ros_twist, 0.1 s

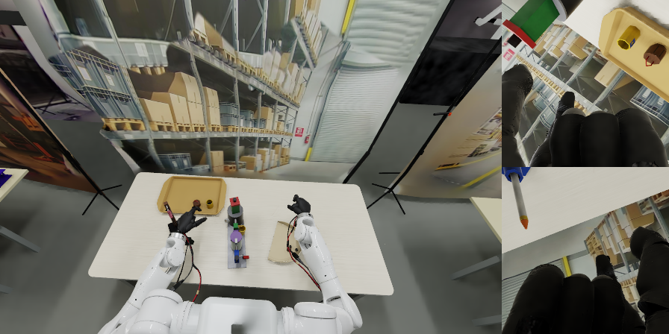R 590 -248 211, 59 65 -48, -77 63 -9, 35, tips 9 -114 205, 13 -159 198, -3 -123 128, 10 -123 116, 29 -121 107. L 465 225 246, 55 -80 -26, 82 57 0, 45, tips -14 117 224, -9 169 206, -14 122 126, 0 125 114, 14 123 106. Camera -74 -20 1255, 66 1 -75, 5 -100 3

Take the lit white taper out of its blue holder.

right_twist: {linear: {x: -0.003, y: -0.148, z: -0.039}, angular: {x: 0.10, y: -0.06, z: -0.49}}
right_gripper: {position: 0.036}
right_thumb: {thumb_x: 0.000, thumb_y: 0.000, thumb_z: 0.000}
right_index: {index_x: 0.000, index_y: 0.000, index_z: 0.000}
right_middle: {middle_x: 0.000, middle_y: 0.000, middle_z: 0.000}
right_ring: {ring_x: 0.000, ring_y: 0.000, ring_z: 0.000}
right_little: {little_x: 0.000, little_y: 0.000, little_z: 0.000}
left_twist: {linear: {x: 0.000, y: 0.000, z: 0.000}, angular: {x: 0.00, y: 0.00, z: 0.00}}
left_gripper: {position: 0.047}
left_thumb: {thumb_x: 0.000, thumb_y: 0.000, thumb_z: 0.000}
left_index: {index_x: 0.000, index_y: 0.000, index_z: 0.000}
left_middle: {middle_x: 0.000, middle_y: 0.000, middle_z: 0.000}
left_ring: {ring_x: 0.000, ring_y: 0.000, ring_z: 0.000}
left_little: {little_x: 0.000, little_y: 0.000, little_z: 0.000}
